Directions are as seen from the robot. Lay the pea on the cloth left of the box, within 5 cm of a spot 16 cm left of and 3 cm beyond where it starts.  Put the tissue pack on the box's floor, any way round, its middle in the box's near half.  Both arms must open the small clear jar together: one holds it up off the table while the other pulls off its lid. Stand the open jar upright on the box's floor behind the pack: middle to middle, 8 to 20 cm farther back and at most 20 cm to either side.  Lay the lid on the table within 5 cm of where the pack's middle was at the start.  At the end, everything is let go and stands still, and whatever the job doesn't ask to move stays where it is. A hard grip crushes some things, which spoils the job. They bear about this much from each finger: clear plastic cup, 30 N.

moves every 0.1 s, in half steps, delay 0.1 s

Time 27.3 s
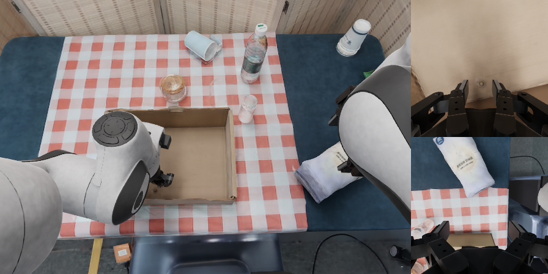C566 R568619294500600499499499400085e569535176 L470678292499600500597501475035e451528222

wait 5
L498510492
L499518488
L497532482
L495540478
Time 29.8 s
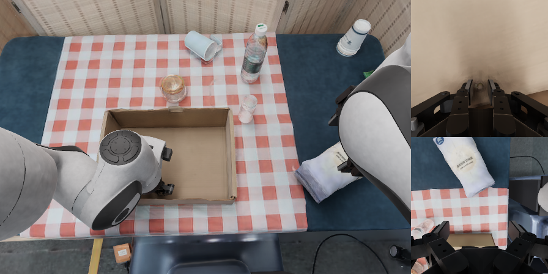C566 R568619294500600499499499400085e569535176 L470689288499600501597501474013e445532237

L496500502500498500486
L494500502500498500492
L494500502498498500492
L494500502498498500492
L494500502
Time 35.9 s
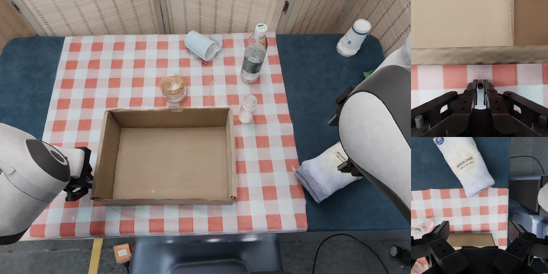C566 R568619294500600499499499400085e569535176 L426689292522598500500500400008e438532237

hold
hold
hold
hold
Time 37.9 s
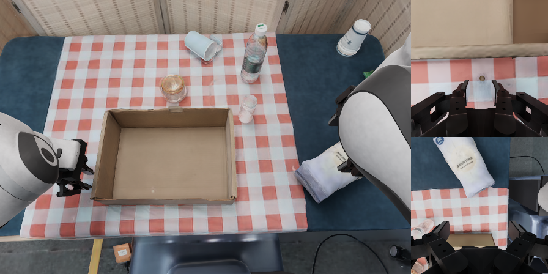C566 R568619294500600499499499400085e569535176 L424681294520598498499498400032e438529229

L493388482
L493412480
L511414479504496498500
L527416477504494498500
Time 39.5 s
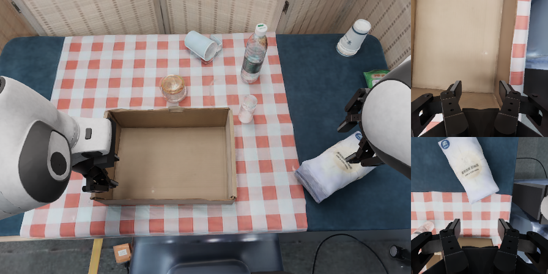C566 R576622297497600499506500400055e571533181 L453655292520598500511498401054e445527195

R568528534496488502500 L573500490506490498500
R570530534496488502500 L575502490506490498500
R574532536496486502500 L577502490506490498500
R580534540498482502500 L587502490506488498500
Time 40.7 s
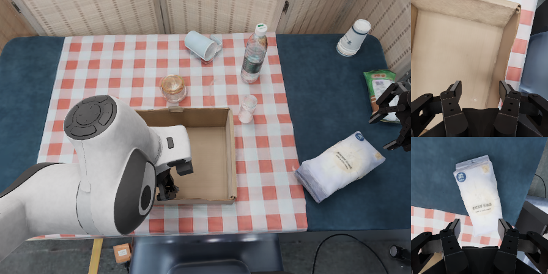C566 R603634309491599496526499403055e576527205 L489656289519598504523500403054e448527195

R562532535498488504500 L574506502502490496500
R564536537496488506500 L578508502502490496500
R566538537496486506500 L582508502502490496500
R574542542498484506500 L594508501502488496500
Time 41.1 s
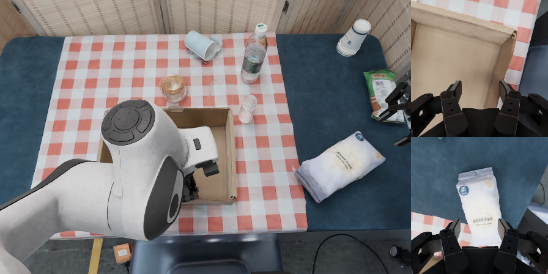C566 R611637312489599495531499405055e577527214 L499656288519598506526500404054e450527198

R562536535498488504500 L576506500500490496500
R560546533496486504500 L578508500500490498500
R559556531496484506500 L580508504500490498500
R560568533496482506500 L590508505502490498500
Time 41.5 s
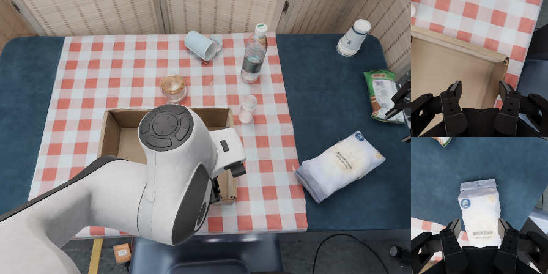C566 R619642316486599493538499408055e578528226 L513656287519598506532500405054e453527204

R553558527498486504500 L570508506502492498500
R545562522498486504500 L572508508502492498500
R535562520498486504500 L574510508500490500500
R531566518498486506500 L584510508502490500500
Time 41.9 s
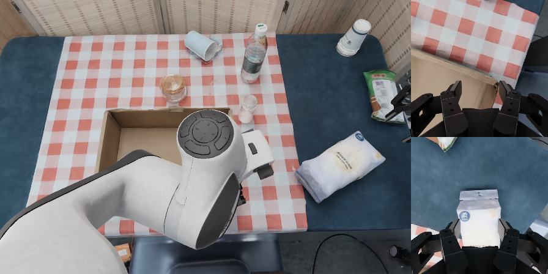C566 R624649319484598491544499410055e579530235 L523657286519598507535500406054e455527208

R527554513498490504500 L568508509500492498500
R523544511498492502500 L574508510500492498500
R517534511 L576510510500490498500
R513530511500494502500 L588508510500488498500
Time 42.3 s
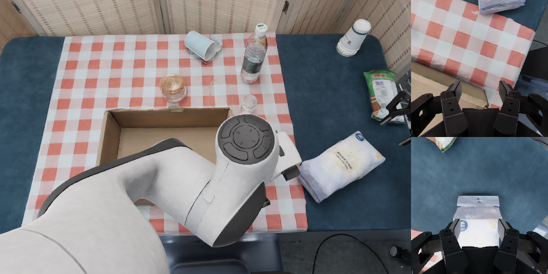C566 R627657319483598489549499413055e579533242 L536657286517598509539501408054e458528216

R511522511 L572508508500492496500
R512518509 L578508508498492496500
R512514509 L582510508498490496500
R510510508 L590508505498490496500
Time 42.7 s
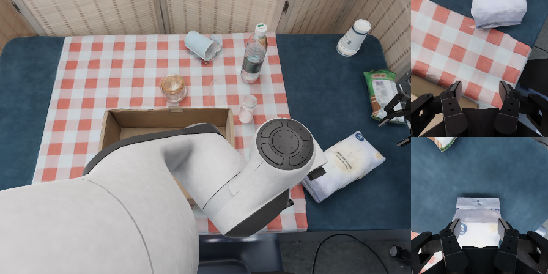C566 R627658320483598488550499413055e579533244 L545658286517598510543502410054e460530224

R510510508 L578508500496492496500
R510510508 L570508500496494498500
R508510506 L558508503496494500500
R506508504 L550506507
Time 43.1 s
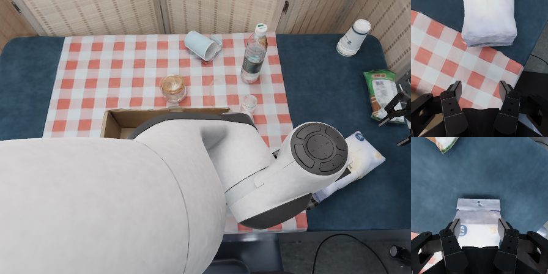C566 R627659320482598489550499413055e580534245 L557658285519598511546501411054e463532232

R502506504 L544506506498496500500
L536504508
L528504507500496502500
L518502507
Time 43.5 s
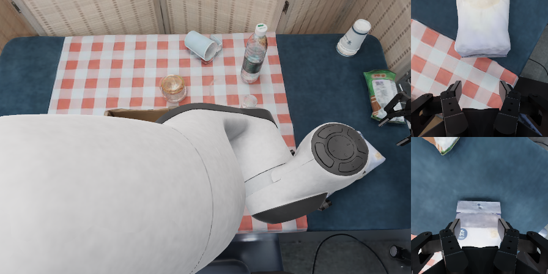C566 R628660321482598489550499414055e580535246 L564659285519598510548500412054e465535237

R500496498 L516500507
R500496498 L516500505
R500496498 L516500507
R498496498 L518500505500498502500
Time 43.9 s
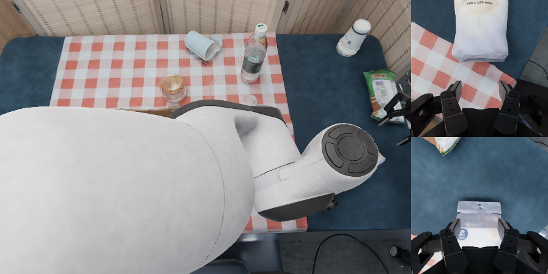C566 R628660321483598489550499414055e580535247 L567659285519598511549500413054e467536238

R498498498 L514500507
R498498498 L510500506
R498498498 L504500506
R498498498 L500498506
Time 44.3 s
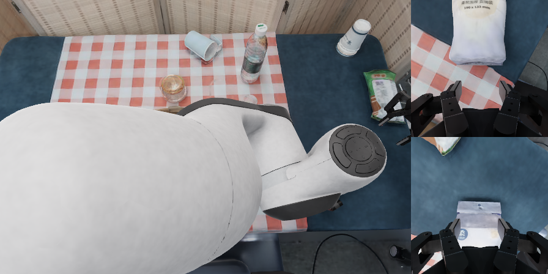C566 R628660321483598489550499414055e580535247 L569660285519598511550500413054e468537239

R498498498 L498498506
R498498498 L498498506
R498498498 L500498506
R498498498 L500498504
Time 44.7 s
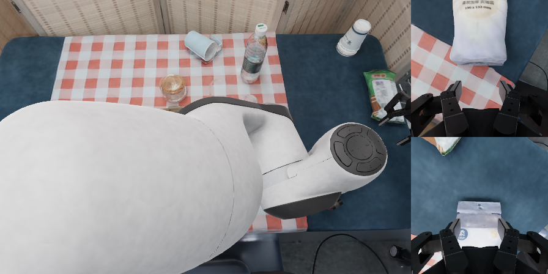C566 R628660321483598489550499414055e580535247 L569660285518598511550500414054e468537240

R498498496
R498498496
R498500496
R498500496
R498500496
R498500496
R498500496
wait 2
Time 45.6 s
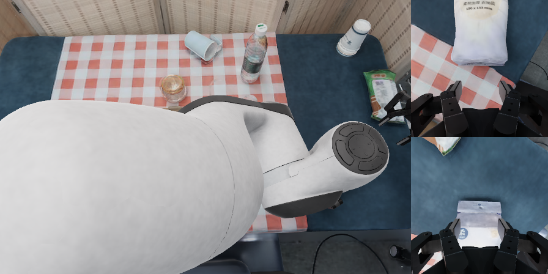C566 R628660321482598489550499414055e580534246 L569659286518598511550500413054e468537240

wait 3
R500512498 L500510500
R500524498 L502522500
R500552496 L504550502
R500580498502502498500 L510574503
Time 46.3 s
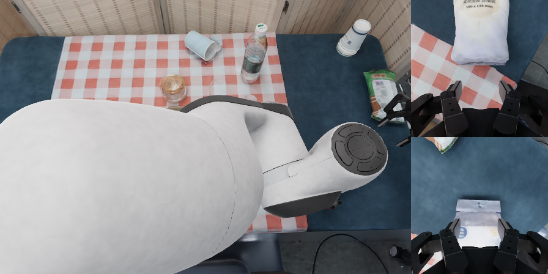C566 R627660320482598489550499414055e580535246 L568661286517598511549501413054e469538241

R504572504 L514562503
R502586504 L518572503
R504594506 L522578505498500494500
R494584504 L531566512
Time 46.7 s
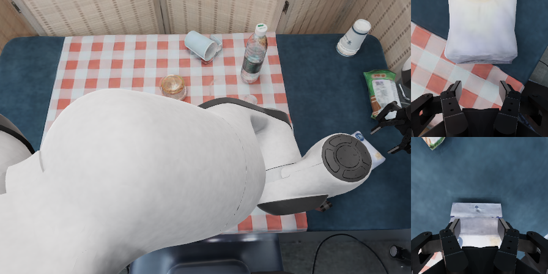C566 R626671318482598489549499413055e580537251 L568673286515598511549502413054e473542246

R486572497500500500500 L539556514498498494500
R476550493 L549532521498498494500
R470530492 L555514525500498494500
R470518492 L553502525500498494500
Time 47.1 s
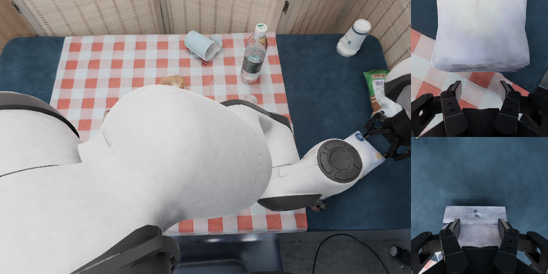C566 R623679316482598488549498413055e580539254 L572680288516598510548501412054e477548251

R468512490 L547498522
R468508490 L541496520
R466508490 L537494516500498494500
R466498492 L535482516500498492500
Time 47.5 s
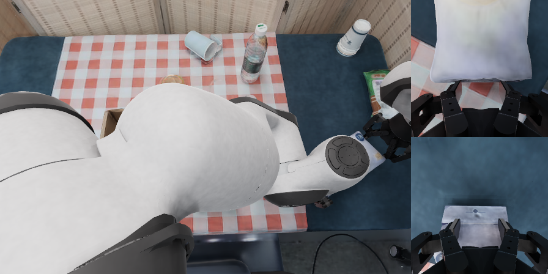C566 R624679316483598490549499413055e580538254 L573681289515598510548502412054e479549252

R466488492 L533472514500498492500
R466456492 L533440514500498492500
R466428490 L533410512501498490500
R465394486 L532372510501498490500
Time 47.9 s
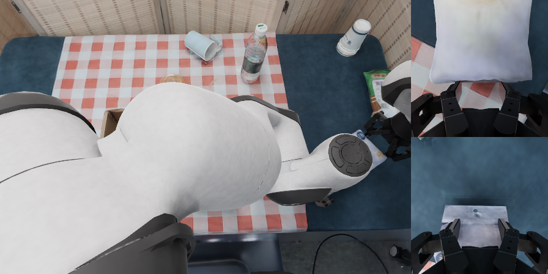C566 R624677317484598491549500413055e580537251 L574680290514599510549502413054e478549252

R463374482496500506500 L528344507501500490500
R459370482496500506500 L524336507503502490500
R459376482494500506500 L520340507503502490500
R457406482494500508500 L520370507503502490500
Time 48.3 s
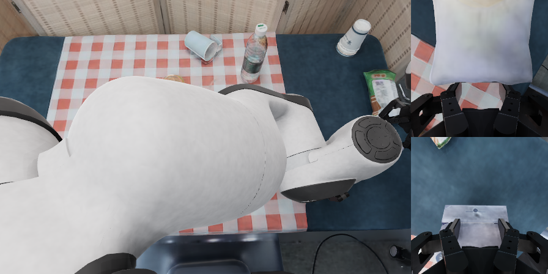C566 R625659317485599493549501413055e579532240 L575664290513599510550502413054e474543247

R459436482492500508500 L520400505501502490500
R461472480490500505500 L522434505501502488500
R463494482488500505500 L524456505499502488500
R463506482488500505500 L526468505499502488500
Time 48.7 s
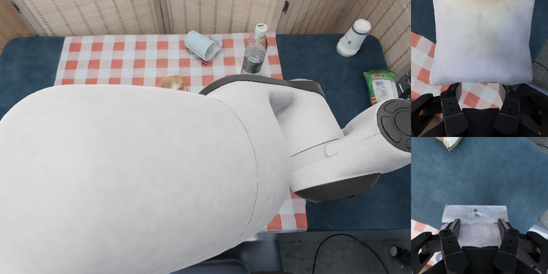C566 R624648317485599495549503413055e579529231 L575653290513599511550504414054e470538241

R463508482488500505500 L526470505499502488500
R465508482488500505500 L526470505499502488500
R465508482488500505500 L526470505499502488500
R465508482488500505500 L526470505499502488500
R465508482488500505500 L526470505499502488500
R455508482488500505500 L516468507499504488500
R447506481488502505500 L506466506499506488500
R419500478490504505500 L478462509499508488500
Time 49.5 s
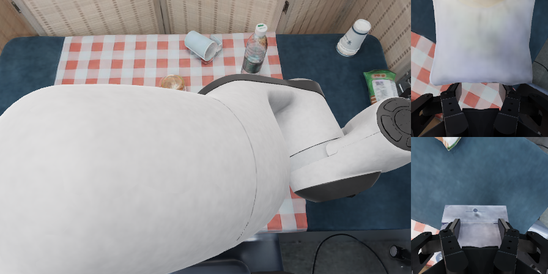C566 R624648317485599494548502412055e579529231 L574653291512599511550503413054e470538241

R395496475490508507500 L450458507501510488500
R401494473492506508500 L458458506501510488500
R391490470492506506500 L448454505505510486500
R387486468494508506500 L444454503505512486500
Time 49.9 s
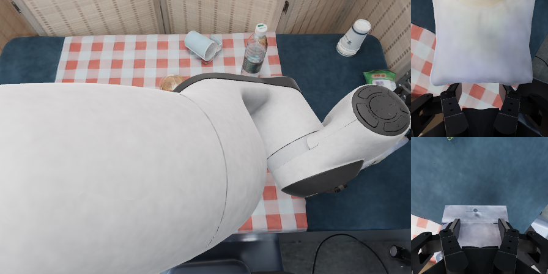C566 R616647317484598493545501411055e577528227 L565651292512599507546501411054e465535237

R378486466494510506500 L432454505507512486500
R393490471494508506500 L450458503507510486500
R391490470494508504500 L448460505509510486500
R387492470494508504500 L444462505509512486500
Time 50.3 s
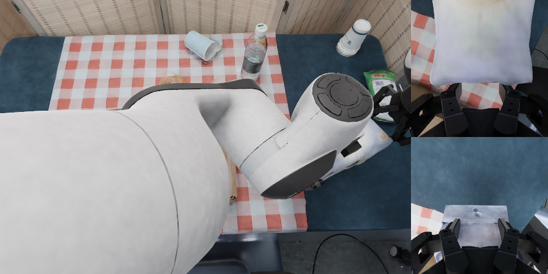C566 R605645315483598494541501409055e576527221 L553649292513599505542499409054e461531229

R379492470494510504500 L436464507509514486500
R395494475496508504500 L452466506511510487500
R391496474496508504500 L448468507513510487500
R387500474496510502500 L444470507513512489500
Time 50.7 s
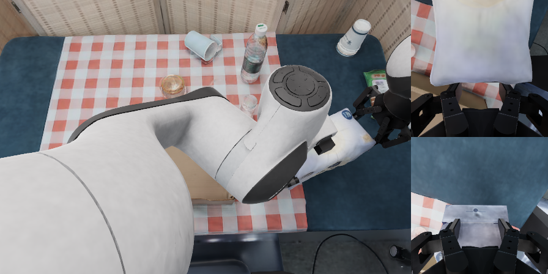C566 R595644313482598494537501407055e575527216 L543647293514599503538498408054e458529221

R375502474496512502500 L431474511511512489500
R393502481498508502500 L449474511511510489500
R389504480498508504500 L447474511510510491500
R385504478498510504500 L443474509510512491500
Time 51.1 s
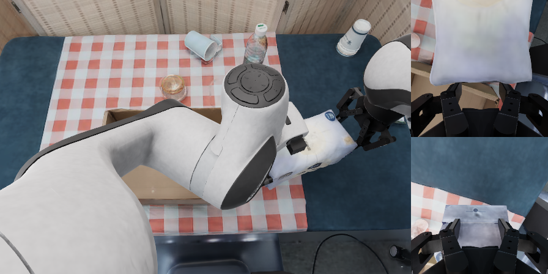C566 R585643311483598494533500406055e574526211 L532647293516599503534498406054e456527212

R375506478498512506500 L431474511508512490500
R393506481498510504500 L452474508508510490500
R389504480500510504500 L450474505508510490500
R387504480500510504500 L446476505508510492500
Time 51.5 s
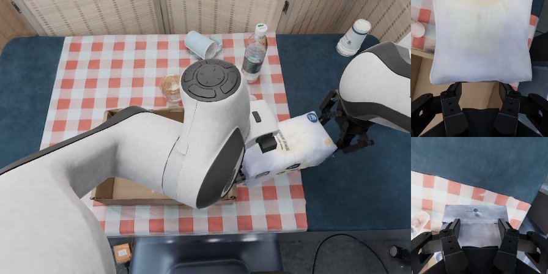C566 R574643310483598494529499404055e573526208 L520646295516599503529498404054e454527207

R375504480500512506500 L436476505508512492500
R395504483500510506500 L456476504508510492500
R391502482500510504500 L452476504508510490500
R387502482500510504500 L448476503506510490500
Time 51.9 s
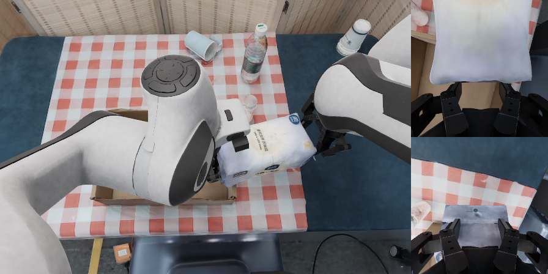C566 R562643308482598495524500403055e572527205 L507646296516599502524498403054e452527202

R375502480500512504500 L436478503506512490500
R395502485500510504500 L456478502506508490500
R391502484500510504500 L454478502506510490500
R387502484500510504500 L450478501506510492500
